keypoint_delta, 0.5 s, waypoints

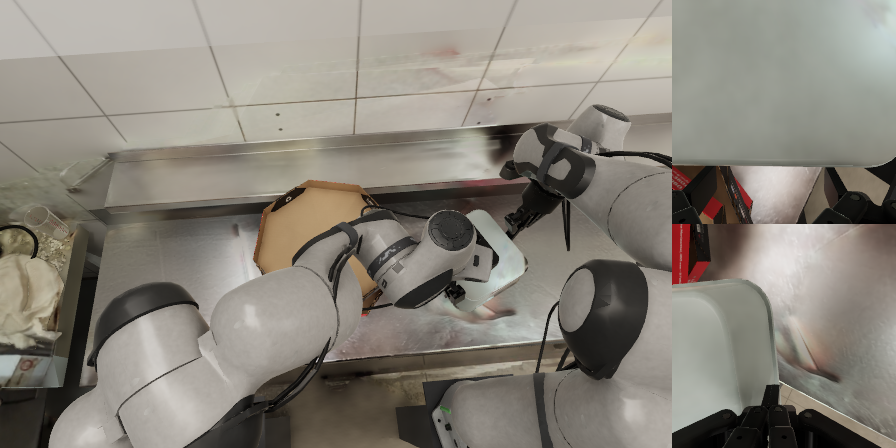R 415 907 388, -21 94 -28, 86 32 40, 0. L 227 909 281, 16 98 8, 50 -1 -87, 88. Camera 1213, -1 91 42, 100 1 0

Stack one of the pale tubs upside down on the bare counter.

R524537483500495489491494486 L590518504515497514508495510
